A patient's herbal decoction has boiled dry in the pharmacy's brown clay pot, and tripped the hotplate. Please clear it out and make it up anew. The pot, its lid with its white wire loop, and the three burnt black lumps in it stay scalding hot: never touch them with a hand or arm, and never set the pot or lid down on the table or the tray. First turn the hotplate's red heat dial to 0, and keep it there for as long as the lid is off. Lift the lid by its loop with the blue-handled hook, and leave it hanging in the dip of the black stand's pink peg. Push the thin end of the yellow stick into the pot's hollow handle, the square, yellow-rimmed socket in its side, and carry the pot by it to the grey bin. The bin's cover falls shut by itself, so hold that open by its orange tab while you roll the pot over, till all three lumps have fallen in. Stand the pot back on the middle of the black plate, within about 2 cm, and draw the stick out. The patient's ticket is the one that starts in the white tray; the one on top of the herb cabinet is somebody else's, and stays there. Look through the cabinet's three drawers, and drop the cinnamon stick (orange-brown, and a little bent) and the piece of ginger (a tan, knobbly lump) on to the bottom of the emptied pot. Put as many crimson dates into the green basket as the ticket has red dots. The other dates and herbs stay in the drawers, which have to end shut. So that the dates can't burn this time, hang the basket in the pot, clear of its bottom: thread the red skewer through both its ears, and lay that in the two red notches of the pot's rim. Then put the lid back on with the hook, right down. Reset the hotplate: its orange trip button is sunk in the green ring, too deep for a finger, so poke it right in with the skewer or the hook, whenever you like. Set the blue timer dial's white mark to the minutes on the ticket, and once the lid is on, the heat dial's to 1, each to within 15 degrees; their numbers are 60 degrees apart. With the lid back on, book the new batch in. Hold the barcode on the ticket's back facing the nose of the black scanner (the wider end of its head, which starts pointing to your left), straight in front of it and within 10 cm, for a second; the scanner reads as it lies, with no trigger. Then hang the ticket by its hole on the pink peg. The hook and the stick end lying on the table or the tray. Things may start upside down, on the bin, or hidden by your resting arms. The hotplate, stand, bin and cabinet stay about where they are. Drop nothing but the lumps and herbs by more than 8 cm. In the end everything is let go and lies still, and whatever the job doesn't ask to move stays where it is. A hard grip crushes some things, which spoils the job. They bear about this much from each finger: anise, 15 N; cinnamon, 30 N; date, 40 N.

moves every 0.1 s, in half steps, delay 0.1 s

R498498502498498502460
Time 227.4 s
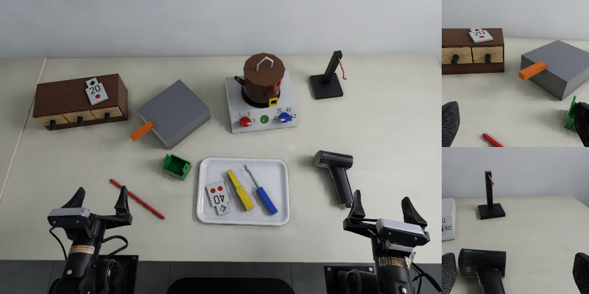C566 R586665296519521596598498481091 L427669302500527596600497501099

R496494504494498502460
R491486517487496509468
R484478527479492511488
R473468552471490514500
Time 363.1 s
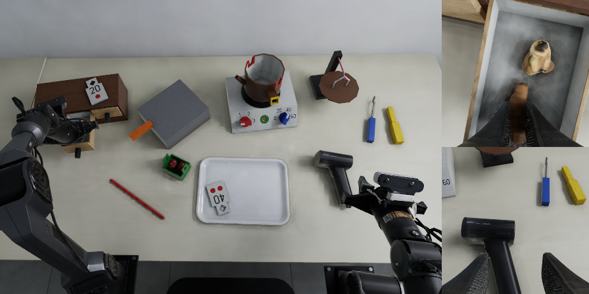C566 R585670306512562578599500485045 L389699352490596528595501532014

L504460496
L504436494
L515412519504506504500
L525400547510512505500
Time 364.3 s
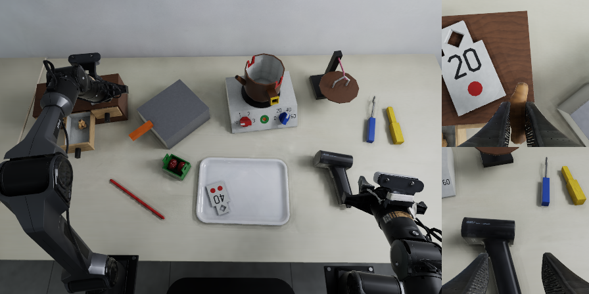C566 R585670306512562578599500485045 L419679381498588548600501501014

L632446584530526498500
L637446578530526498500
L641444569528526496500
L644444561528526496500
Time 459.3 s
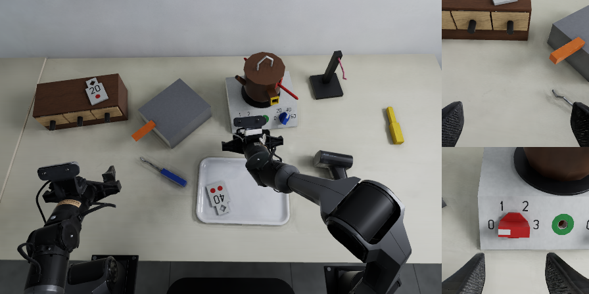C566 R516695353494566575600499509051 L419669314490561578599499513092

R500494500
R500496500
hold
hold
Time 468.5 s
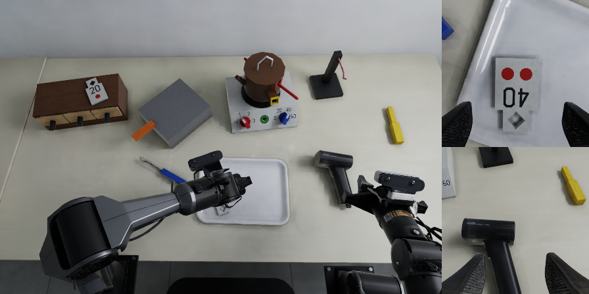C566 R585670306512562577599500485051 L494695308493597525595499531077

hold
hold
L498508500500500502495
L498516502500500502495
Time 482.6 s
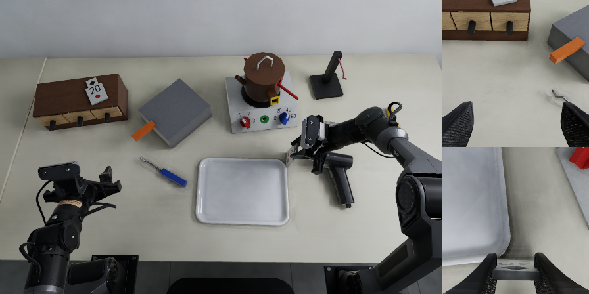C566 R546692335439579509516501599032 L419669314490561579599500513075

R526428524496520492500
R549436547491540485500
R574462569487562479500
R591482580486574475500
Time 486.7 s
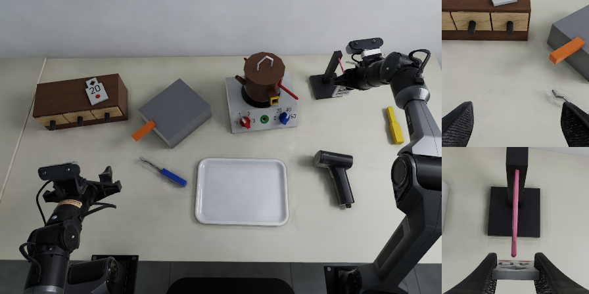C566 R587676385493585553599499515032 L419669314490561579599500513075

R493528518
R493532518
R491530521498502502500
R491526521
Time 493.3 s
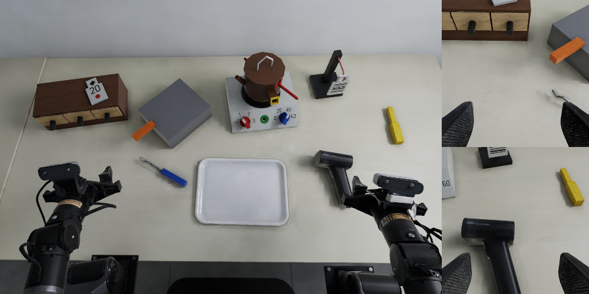C566 R585670305513561578599499485074 L419669314490561579599500513075

hold
hold
hold
hold
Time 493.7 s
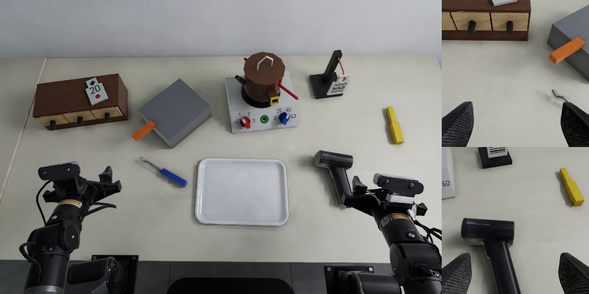C566 R585670305513561578599499485074 L419669314490561579599500513075

done
